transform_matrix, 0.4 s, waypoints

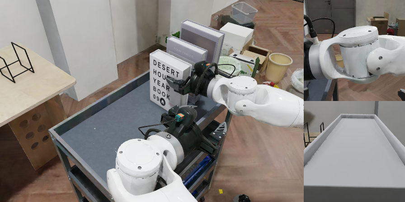R 677 -12 168, 98 5 -18, 5 -100 0, 62. L 430 142 239, 5 -98 -18, -100 -5 0, 77. Camera 219 536 678, 53 -52 -67, -69 -72 0
right matrix: 0.181 0.051 0.982 0.677 0.009 -0.999 0.050 -0.012 0.984 0.000 -0.181 0.168; gripper: 0.062
left matrix: 0.013 -0.999 0.050 0.430 -0.177 -0.052 -0.983 0.142 0.984 0.004 -0.177 0.239; gripper: 0.077

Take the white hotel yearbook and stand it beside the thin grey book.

right matrix: 0.180 0.051 0.982 0.670 0.009 -0.999 0.050 -0.013 0.984 0.000 -0.181 0.169; gripper: 0.065
left gripper: 0.078
